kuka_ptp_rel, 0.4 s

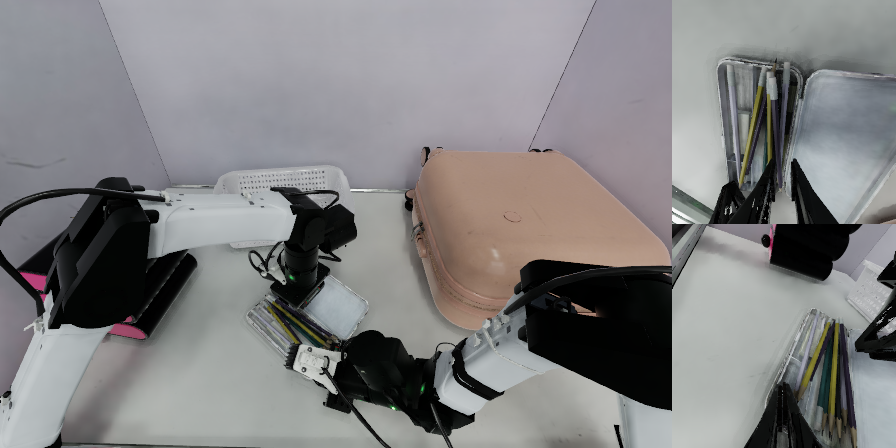R joints 71 121 45 47 5 -18, 171 52 26, 37 80 -47, 92 -24 31, 0. L joints -51 131 107 -68 -4 -107, 285 75 57, 4 7 -100, 84 -55 0, 14. Camera -88 6 601, 75 0 -66, 2 -100 2

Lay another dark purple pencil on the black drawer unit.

L: PTP_REL {A1 0.28, A2 0.42, A3 0.63, A4 -0.45, A5 0.12, A6 -0.07}
L: GRIP(12.9)
